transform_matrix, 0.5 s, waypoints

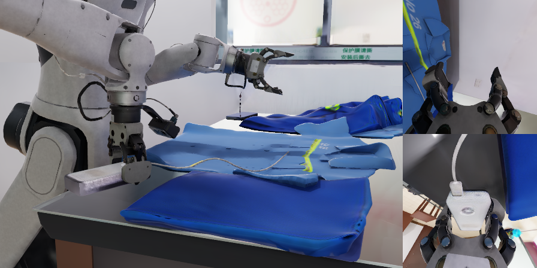R 235 -244 37, -2 -3 -100, 87 -49 0, 78. L 469 248 224, 96 17 -24, 22 12 97, 97. Camera 668 -966 279, -35 92 -18, 94 35 0
right matrix: 0.490 0.871 -0.022 0.235 0.871 -0.491 -0.034 -0.244 -0.040 -0.002 -0.999 0.037; gripper: 0.078
left matrix: -0.189 0.217 0.958 0.469 0.979 0.122 0.166 0.248 -0.081 0.969 -0.235 0.224; gripper: 0.097

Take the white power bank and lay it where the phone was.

right matrix: 0.496 0.868 -0.023 0.233 0.867 -0.497 -0.045 -0.246 -0.051 0.002 -0.999 0.016; gripper: 0.037
left matrix: -0.190 0.216 0.958 0.469 0.978 0.122 0.167 0.248 -0.081 0.969 -0.235 0.225; gripper: 0.098
